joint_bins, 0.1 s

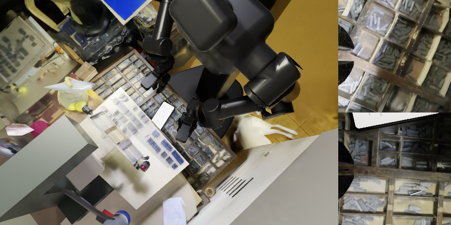R joints 30 -23 26 -110 -43 44 -39, 135 -147 -204, 26 2 -97, 7 -100 0, 17. L joints 24 15 -28 -107 60 24 64, 192 125 -172, 26 13 -96, 43 -90 0, 18. Camera 385 219 1176, -15 -16 -98, -74 67 1

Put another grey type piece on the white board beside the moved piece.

128 128 128 128 128 128 128 41 126 132 124 130 131 123 128 46
